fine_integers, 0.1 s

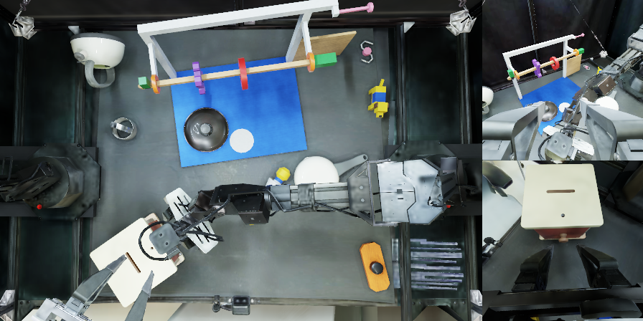R -120 158 84, -41 58 -70, 82 57 -1, 46. L -128 149 394, 81 -47 -34, -50 -87 1, 40. Camera 3 -10 870, 6 1 -100, 0 -100 -1
-12006,15793,8352,-11191,-21218,-4552,4630,-12763,14863,39405,22736,-6014,15894,4044

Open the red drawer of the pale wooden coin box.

-12969,16616,8049,-11023,-21181,-4656,4570,-12761,14862,39404,22728,-6025,15898,4014
